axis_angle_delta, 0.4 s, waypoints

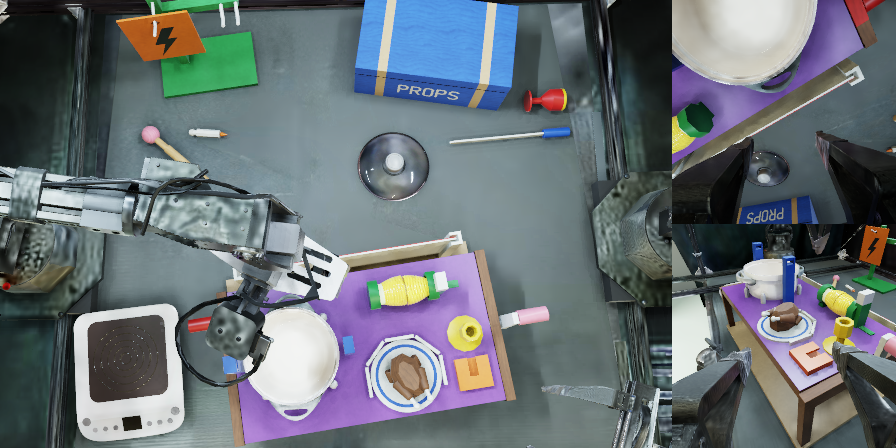R -241 -219 202, 34 94 -9, 94 -34 1, 63. L -57 67 208, -5 -5 -100, 41 91 -7, 50. Camera -163 12 949, 21 1 -98, -2 -100 -1

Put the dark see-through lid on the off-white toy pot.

right rotation: -0.08 -0.94 -0.34 0.1; gripper: 6.3
left position: 11.2 -8.6 -6.0; rotation: 0.18 -0.08 0.98 13.9; gripper: 5.0
